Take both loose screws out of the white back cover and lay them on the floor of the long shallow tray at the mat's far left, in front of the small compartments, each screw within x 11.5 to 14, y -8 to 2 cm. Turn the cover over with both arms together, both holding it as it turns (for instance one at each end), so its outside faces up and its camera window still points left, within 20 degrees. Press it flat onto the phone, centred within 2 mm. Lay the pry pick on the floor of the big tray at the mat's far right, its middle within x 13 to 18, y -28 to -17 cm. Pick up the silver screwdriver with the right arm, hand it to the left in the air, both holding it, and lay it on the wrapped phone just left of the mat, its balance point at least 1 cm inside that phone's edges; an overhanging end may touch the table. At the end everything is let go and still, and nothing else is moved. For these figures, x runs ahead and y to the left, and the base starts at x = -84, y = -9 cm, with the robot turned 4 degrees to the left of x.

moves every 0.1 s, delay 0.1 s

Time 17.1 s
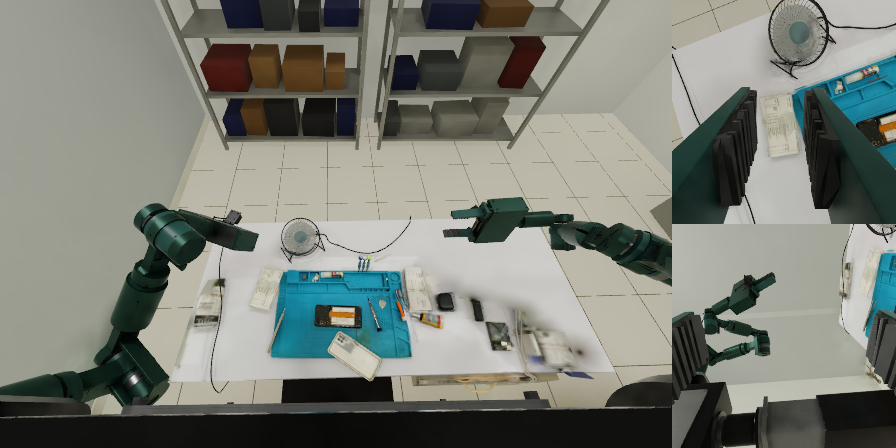C556 R576660356400505495505600495080e630611313 L439658346515589543593502464022e402638269 E500556

R493507497494496502500 L508505496
R493507497494496502500 L509505496499502500500
R491507495492495503500 L510506494498502500500e506513516
R489510495491494503500 L511508494498502500500e507516519
R492507497494496502500 L508505497
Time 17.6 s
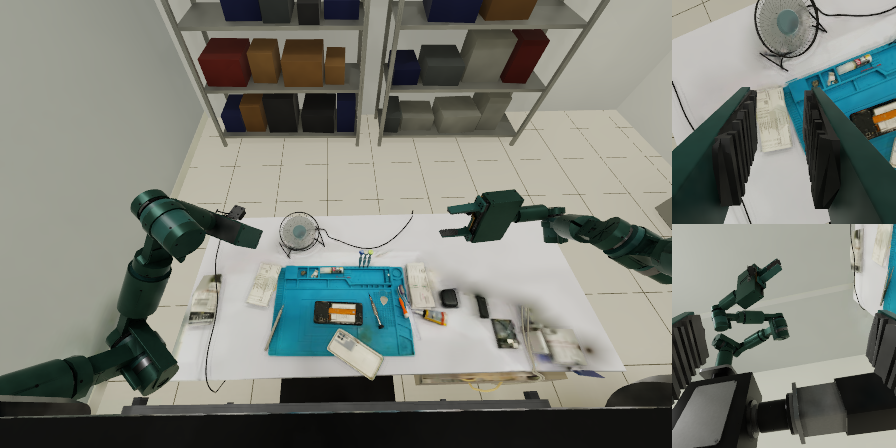C555 R571652358401499487502598480080e626608319 L443649348516590540592501460022e405633282 E500556

R493507497494496502500 L508505496498502501500
R491507496492495503500 L509505494498502501500e510512518
R491508496492495503500 L510506495498502500500e508514519
R492507497493496502500 L508506496
R493506497494496502500 L508505496499501500500
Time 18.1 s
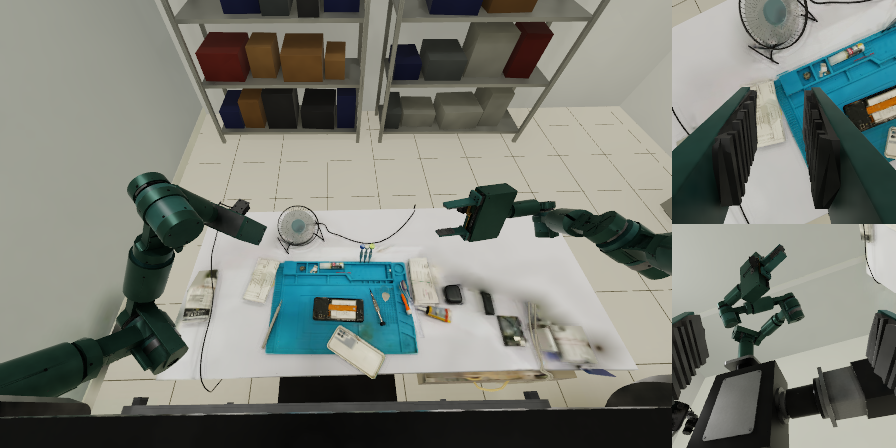C555 R567647351402492480500594465080e624608316 L448643342516592536590501457022e410630287 E500556

R494505497494496502500 L508504496499501501500
R494506497495497502500 L507504497499502501500e503506513
R494505497495497501500 L506504497e498504513
R494505497495497501500 L505503497499501500500
R496504498496498501500 L504503497
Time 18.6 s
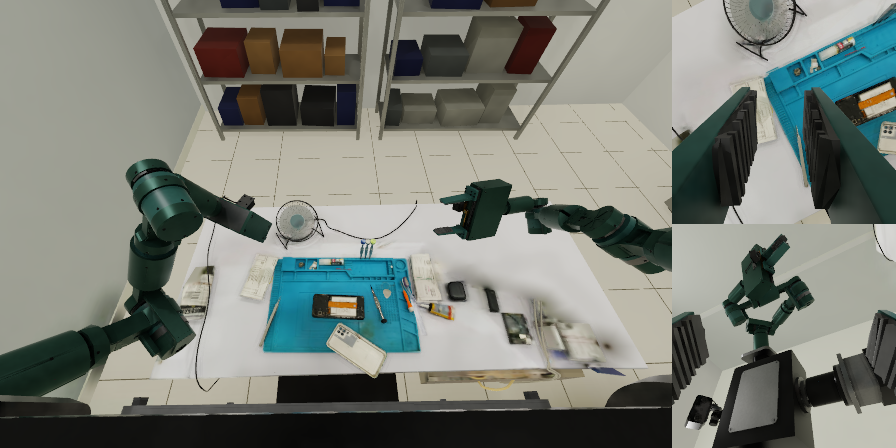C556 R565643346404487476499590456080e623607313 L453638337517593533588501453022e414627290 E500556

R497503499498499501500 L504503498
R497503499498499501500 L503502498499501500500e496500507
R496503498497498501500 L503502498e498502513
R496503498497498501500 L503502499
R497503498497498501500 L503502499499501500500
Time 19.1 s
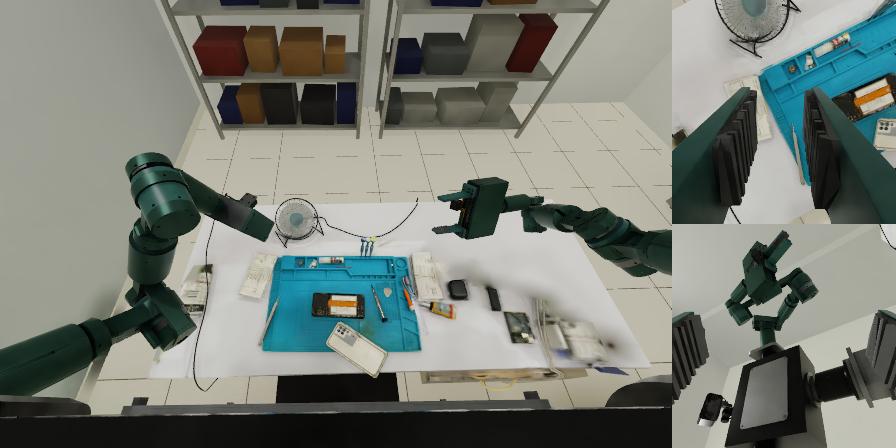C556 R566639349405485472500588452080e624607318 L458635337516593533589500455022e419624292 E500556

R497503499498498501500 L503503499
R498502499498498501500 L503502498e498501511
R498504499497499501500 L503503498e494500510
R497503499497499501500 L502502499499501501500
R497503499498498501500 L503502499
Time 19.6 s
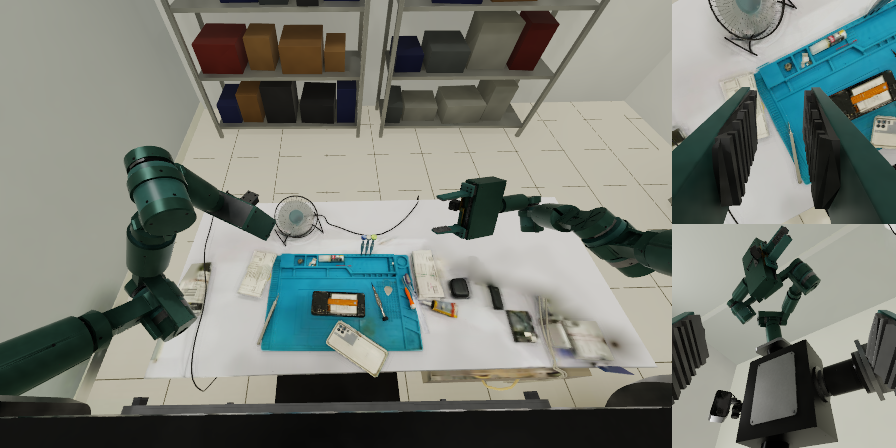C556 R566634345406482471500585448080e625604316 L461630334517594531588499453022e420619294 E500556

R497502498498498501500 L503501499
R497503498497499501500 L503503499e495500506
R497502499497499500500 L503502498e495500509
R498502499 L502502498499501501500
L500501499
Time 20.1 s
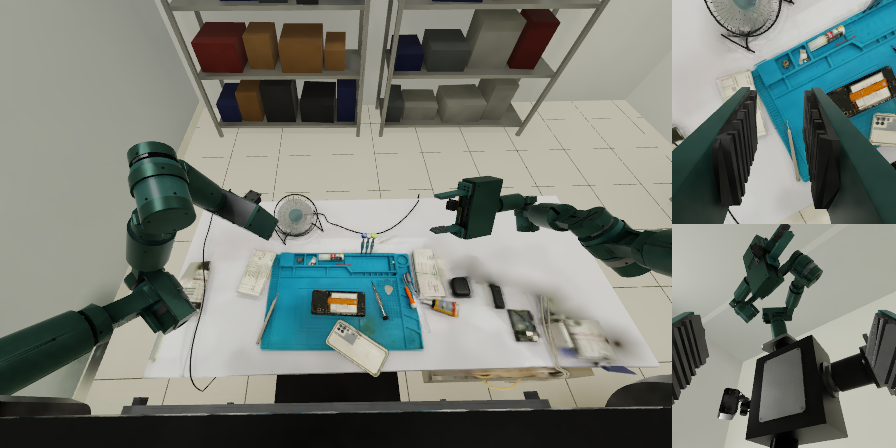C556 R564632345407480470500583444080e623603316 L462628333516594530588500453022e419616296 E500556

hold
hold
hold
L506503499e501501499
L520513494499501500500e504502496
L538526487497502501500e509504491
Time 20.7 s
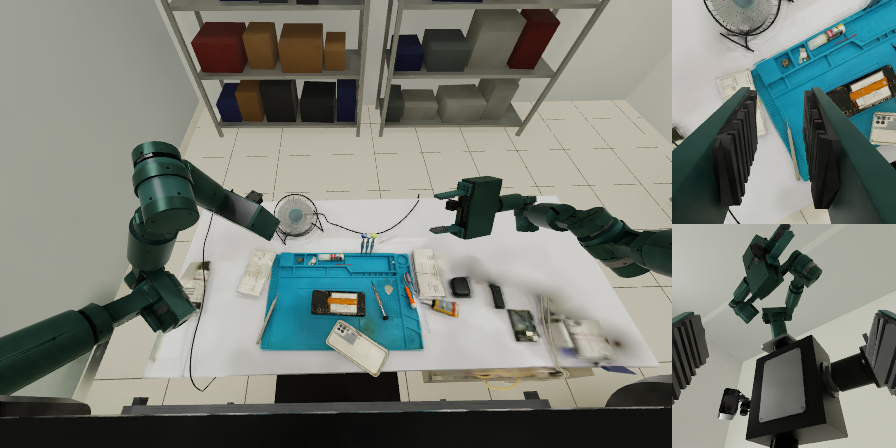C556 R564632345407480470500583444080e622603316 L463629333516594529588500453022e420616296 E500556

L551538478496502502500e514504488
L561549469495502502500e517505484
L563558460495502502500e519505481
L560564453495501503500e520505479
L553567449496501503500e521504478
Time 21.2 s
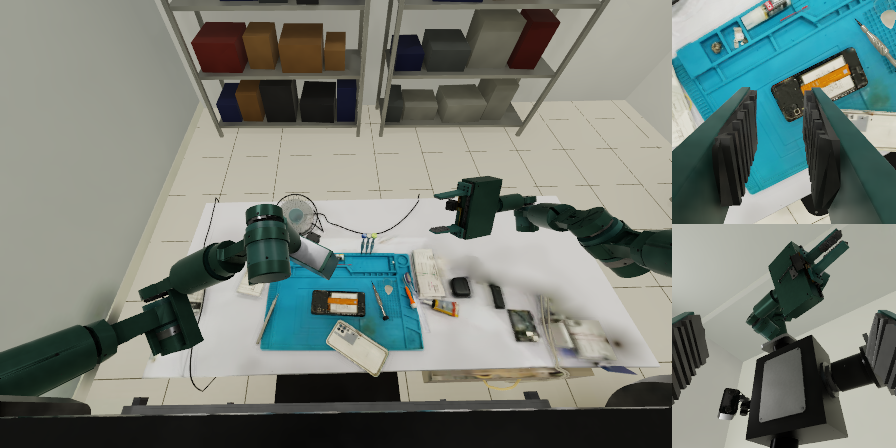C556 R564632345407480470500583444080e622603316 L493653318513597522587500451022e427618289 E500556

L543563450497500502500e518504479
L534558454e517503480
L525547462499499500500e514502483
L517536471e511501486
L509521483e507501491
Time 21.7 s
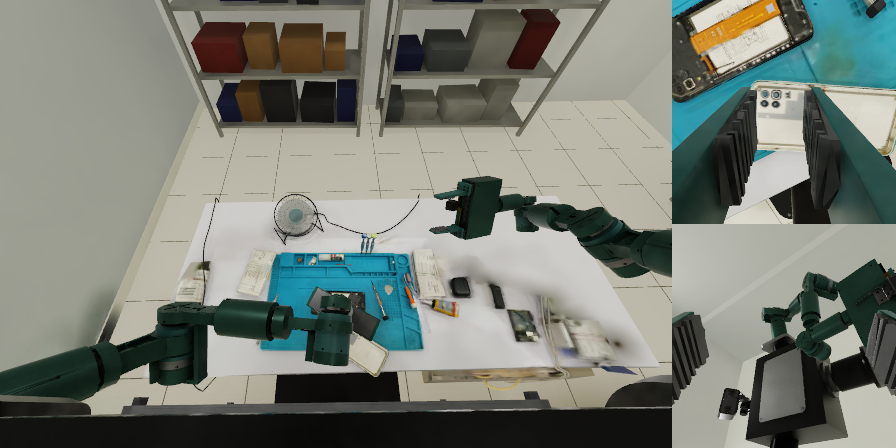C556 R564632345407480470500583444080e622603316 L512683295510598518588500452022e436619279 E500556

L503508494e503500497
L501502499
hold
hold
hold
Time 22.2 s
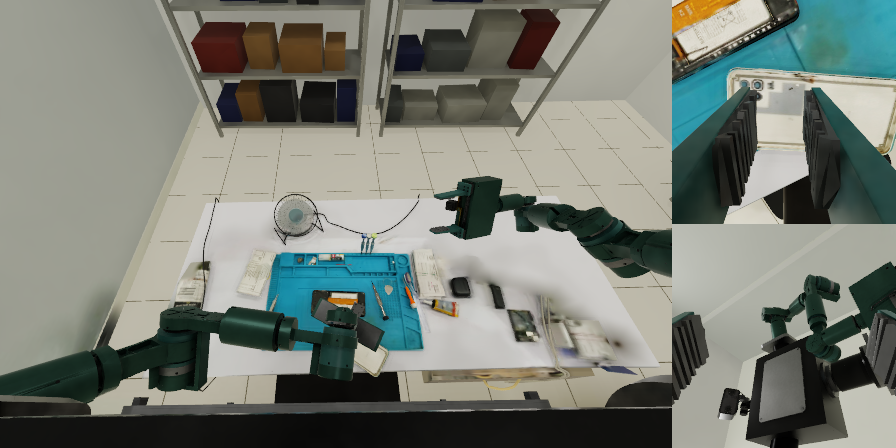C556 R564632345407480470500583444080e622603316 L514687292510598518588500452022e437619277 E500556

L501510499500501500500e501501498
L504532498500506500500e500503494
L504547498500509500500e500504491
L501538498500507500500e500504493
L500517499500503500500e500502497
L500504500
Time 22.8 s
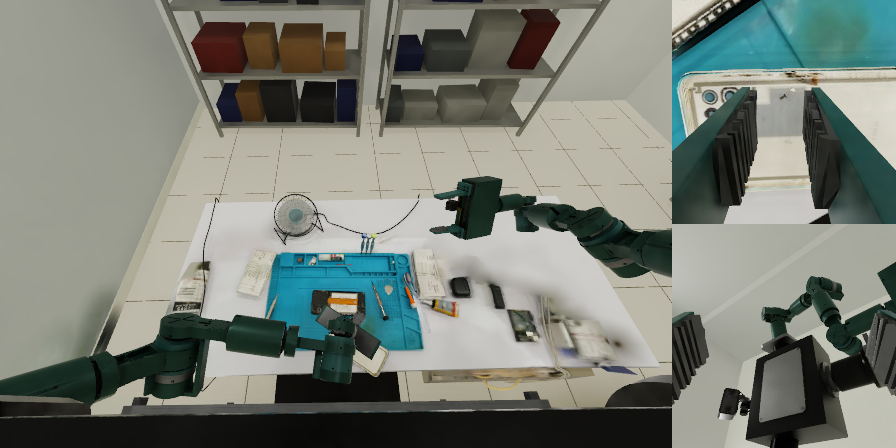C556 R564632345407480470500583444080e622603316 L515702292512598517583500444022e437620275 E500556

hold
hold
hold
L500503500500500500489
L501506500500500500489
L500507500500500500495
